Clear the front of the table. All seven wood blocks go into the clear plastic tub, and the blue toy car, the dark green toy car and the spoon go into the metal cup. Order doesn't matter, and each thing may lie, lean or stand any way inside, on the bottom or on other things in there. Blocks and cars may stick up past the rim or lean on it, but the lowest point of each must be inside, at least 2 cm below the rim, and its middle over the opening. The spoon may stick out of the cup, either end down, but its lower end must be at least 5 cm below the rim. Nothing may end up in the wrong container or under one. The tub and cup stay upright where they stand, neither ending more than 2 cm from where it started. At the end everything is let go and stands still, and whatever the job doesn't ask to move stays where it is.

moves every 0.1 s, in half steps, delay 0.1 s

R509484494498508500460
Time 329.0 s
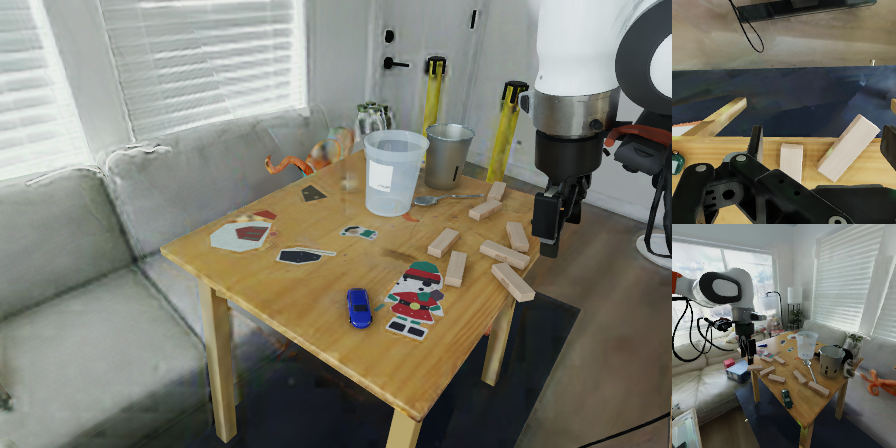C533 R580590373521598500436514425088e668501312

R518468489498514500460
R533452511494526499460
R544438533492536498467
R543446562488542500476
R535458579486544499485
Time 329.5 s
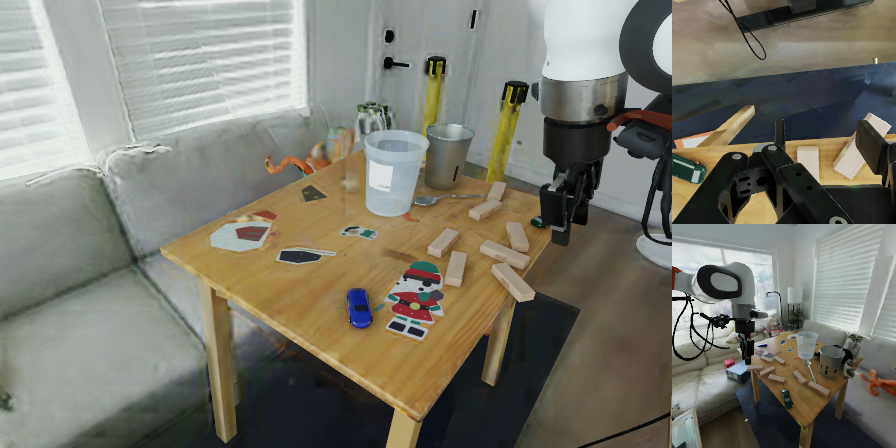C533 R584586376521598498428514432053e668501312

R523474578484540497494
R514486580483540494500
R506492583481540494500
R502494578481538494500
R504492582480538496500
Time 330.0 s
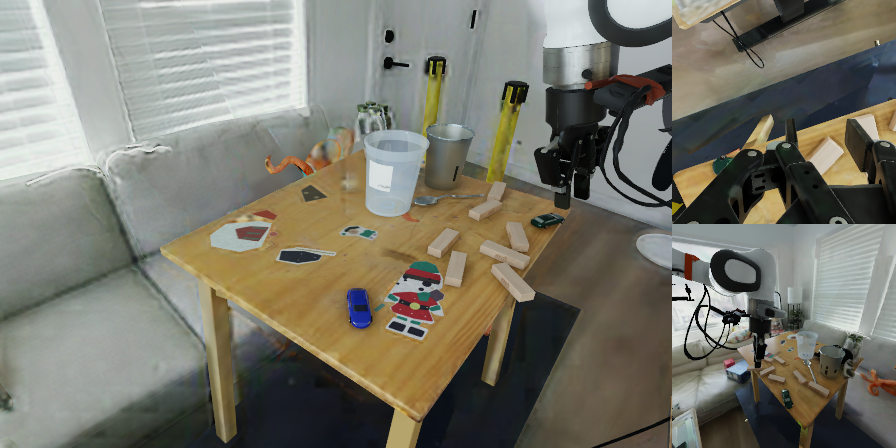C533 R590583392519597487414510450042e662499317

R503490586478540496500
R502488578480538496500
R504488582478538498500
R503490586478538498500
R502488578478536498500
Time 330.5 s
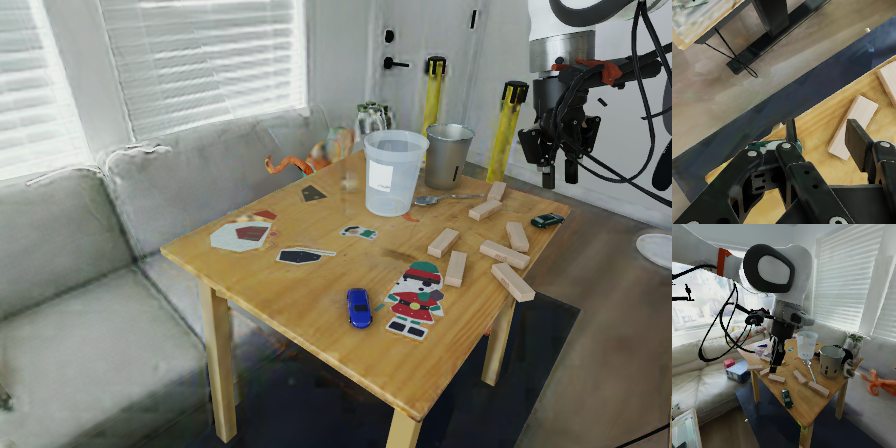C533 R593583408516595474405507470042e652498330

R501488584476536497500
R501488586476538499500
R498488579478534500500
R501490584476536499500
R502490588473538501500
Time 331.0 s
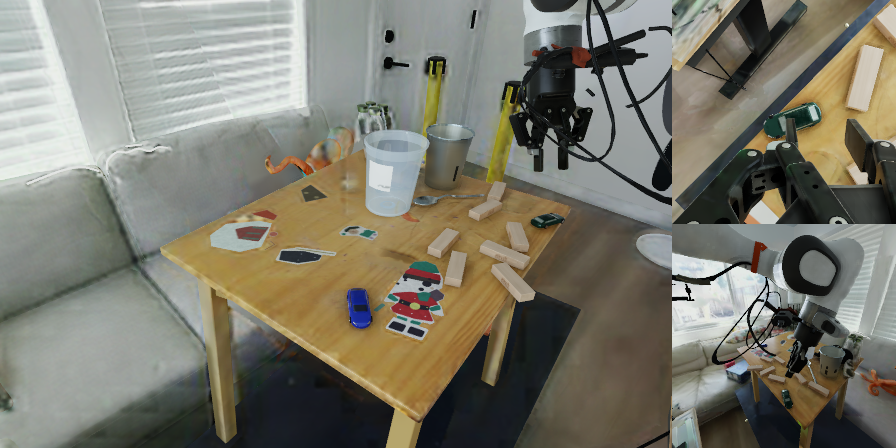C533 R595583423508591460401504491042e643500344

R499488577477532501500
R501490586475534503500
R500490590473536503500
R499488577477530503500
R499494586475532503500
